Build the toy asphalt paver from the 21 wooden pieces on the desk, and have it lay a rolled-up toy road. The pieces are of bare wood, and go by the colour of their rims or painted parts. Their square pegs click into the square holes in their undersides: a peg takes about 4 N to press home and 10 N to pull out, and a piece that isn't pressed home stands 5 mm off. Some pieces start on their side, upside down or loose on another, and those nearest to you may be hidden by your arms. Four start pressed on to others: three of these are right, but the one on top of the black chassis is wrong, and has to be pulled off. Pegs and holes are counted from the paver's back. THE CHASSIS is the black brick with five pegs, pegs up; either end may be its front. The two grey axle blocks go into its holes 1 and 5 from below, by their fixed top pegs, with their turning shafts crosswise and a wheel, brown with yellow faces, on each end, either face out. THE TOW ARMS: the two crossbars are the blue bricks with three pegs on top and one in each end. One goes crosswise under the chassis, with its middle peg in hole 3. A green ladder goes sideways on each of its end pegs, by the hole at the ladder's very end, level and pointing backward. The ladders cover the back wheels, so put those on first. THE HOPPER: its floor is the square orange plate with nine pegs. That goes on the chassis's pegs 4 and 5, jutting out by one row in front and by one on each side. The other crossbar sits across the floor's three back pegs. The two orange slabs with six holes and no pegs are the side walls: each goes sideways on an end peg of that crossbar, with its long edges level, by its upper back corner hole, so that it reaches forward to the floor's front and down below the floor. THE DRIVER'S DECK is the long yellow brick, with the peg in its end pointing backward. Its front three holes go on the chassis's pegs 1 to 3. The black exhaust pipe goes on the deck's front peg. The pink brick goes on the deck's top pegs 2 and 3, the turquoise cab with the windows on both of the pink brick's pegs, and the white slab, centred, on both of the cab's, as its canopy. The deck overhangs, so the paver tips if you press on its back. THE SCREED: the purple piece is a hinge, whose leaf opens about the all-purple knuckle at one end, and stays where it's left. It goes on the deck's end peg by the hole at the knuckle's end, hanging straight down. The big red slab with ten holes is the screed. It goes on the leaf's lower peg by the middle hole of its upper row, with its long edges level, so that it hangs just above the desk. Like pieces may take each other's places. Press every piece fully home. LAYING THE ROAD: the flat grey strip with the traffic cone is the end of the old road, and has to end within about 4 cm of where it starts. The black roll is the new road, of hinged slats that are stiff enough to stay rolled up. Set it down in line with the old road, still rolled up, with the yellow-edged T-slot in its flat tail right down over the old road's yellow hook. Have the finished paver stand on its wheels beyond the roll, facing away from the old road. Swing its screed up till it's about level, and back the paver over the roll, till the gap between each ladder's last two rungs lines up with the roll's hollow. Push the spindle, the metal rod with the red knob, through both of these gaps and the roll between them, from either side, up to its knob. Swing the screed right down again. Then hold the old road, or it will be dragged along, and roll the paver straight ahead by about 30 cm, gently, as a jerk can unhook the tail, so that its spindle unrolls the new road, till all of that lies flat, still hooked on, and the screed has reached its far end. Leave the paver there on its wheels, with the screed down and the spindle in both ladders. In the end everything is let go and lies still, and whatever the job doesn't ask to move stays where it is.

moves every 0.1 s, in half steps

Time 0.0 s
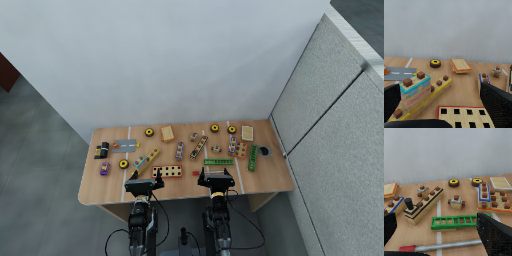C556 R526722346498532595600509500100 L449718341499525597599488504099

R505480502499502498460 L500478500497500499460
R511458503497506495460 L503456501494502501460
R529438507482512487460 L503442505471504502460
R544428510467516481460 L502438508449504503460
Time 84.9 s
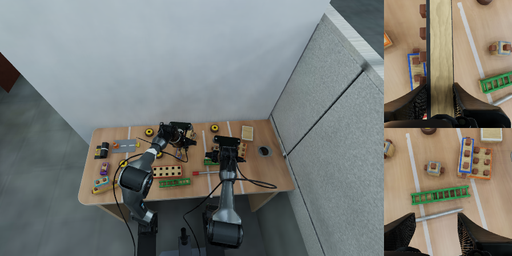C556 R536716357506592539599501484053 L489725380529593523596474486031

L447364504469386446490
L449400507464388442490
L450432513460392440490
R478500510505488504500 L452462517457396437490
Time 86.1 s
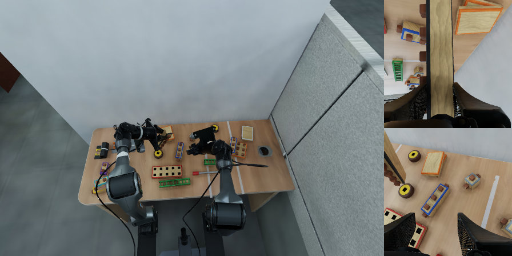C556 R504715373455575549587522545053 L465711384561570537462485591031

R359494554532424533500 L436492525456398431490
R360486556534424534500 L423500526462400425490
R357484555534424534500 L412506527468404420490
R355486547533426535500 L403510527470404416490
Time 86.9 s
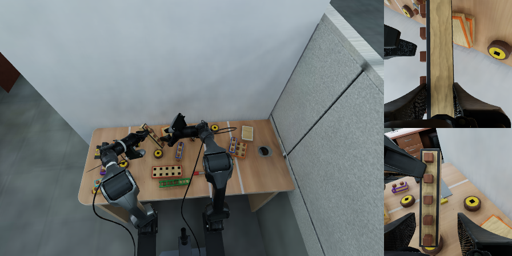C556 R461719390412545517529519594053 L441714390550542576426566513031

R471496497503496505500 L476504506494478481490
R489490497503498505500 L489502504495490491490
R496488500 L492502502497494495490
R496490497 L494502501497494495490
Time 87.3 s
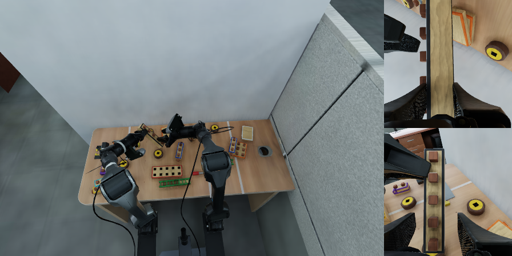C556 R459719390412544517527519594053 L440715391549540577429570509031

R496490497 L493502499498494496490
R496492497 L496500500498496496490
R498494496
R498496496
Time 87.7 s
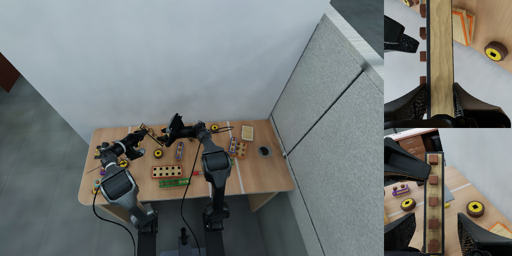C556 R459718390411543517527519594053 L439715391548540578430571507031

R498498496
R500498496
hold
hold
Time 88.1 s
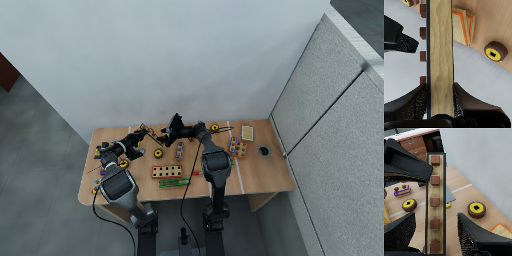C556 R458718390411542517527519595053 L439715391548540578430571506031

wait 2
R493504499
R487508500
R473516501
R463524504501500497500
R459530509
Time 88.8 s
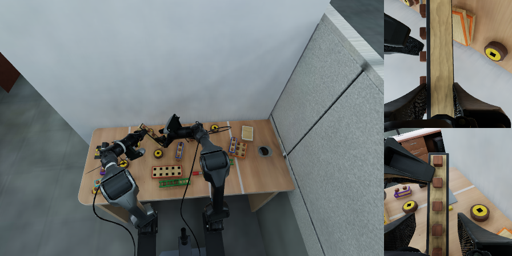C556 R455719389410541516526519595053 L439715391548540578430571506031

R457530512
R465522515
R469518514
R482510512
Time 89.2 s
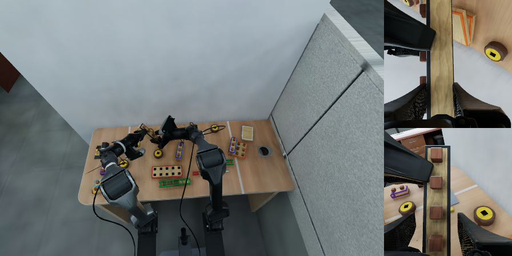C556 R449723390411542516526519595053 L439715391548540578430571506031

R490506510
R496504509
R498504508
R498504508
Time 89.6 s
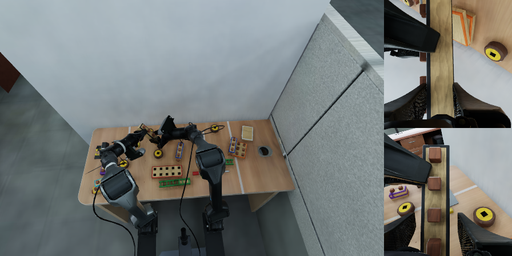C556 R448723390411542516526519595053 L439715391548540578430571506031

R499504507
R500502504
hold
hold
hold
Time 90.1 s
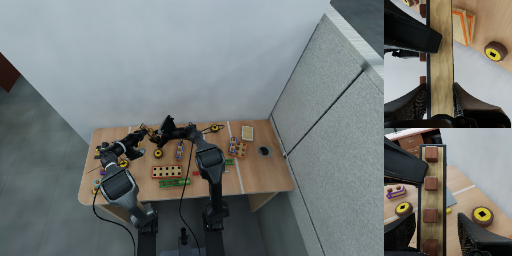C556 R448723391411543517527518595053 L439715391548540578430571506031

R500500500500500500460
R500500500500500500460
R499500498500500500461
R501500502500500500470
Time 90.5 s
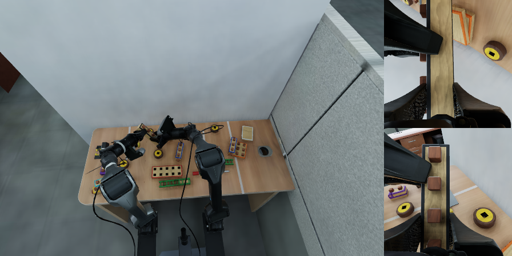C556 R448723391411543516526518595031 L439715391547540578430571506031

R501502502500500500470
R501500502500500500470
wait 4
L500500500500500500514
L500500500500500500512
L502500499500500500510
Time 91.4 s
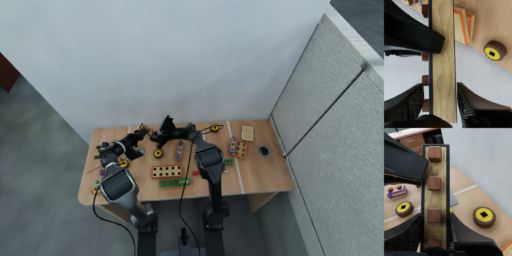C556 R448724391411543516526518595031 L439715391548540578430571506042

hold
R501496497
R501496497
R501496497
R501496497
R499496498 L487492480
R499496498 L474482460
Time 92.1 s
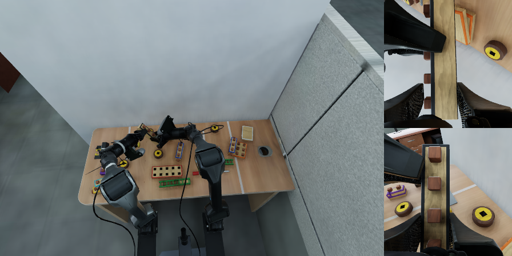C556 R448724391411543516527518595031 L438714390547540579430571506042

R499496498 L478482430503514521500
R499496498 L491488412505530543500
R522504490500498488490 L518510415510554572500
R544510485504496478490 L538530427515568590500
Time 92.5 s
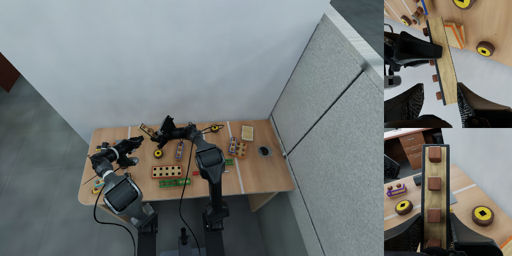C556 R449724391412545516526516595031 L437712378549548573417552521042

R582524476506492456490 L539540438518578600500
R613538468506490440490 L535540442520582600500
R632548462507490430490 L521540443522586599500
R638552461510490426490 L512536446522588599500
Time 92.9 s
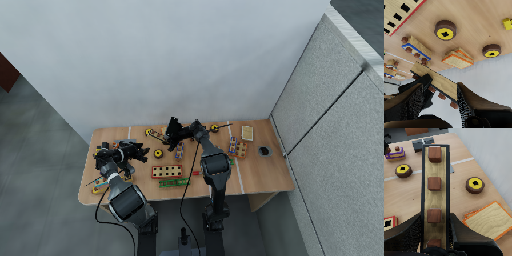C556 R466727386429569514522503598031 L443717368549567556423503563042

R640552460510490426490 L497534449524590599500
R639550463510490426490 L488528452523590597500
R593558483506494449490 L476522456522592595500
R547566502503498471490 L470518457522594595500
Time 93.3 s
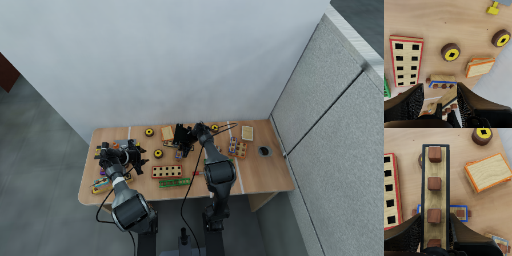C556 R484733381454588514514492599031 L443721360539581544464470588042

R513552507499502489490 L459510463519598594500
R502534508 L454504466518600592500
R500520504 L450496470514600593500
R499514503 L445488478513600591500
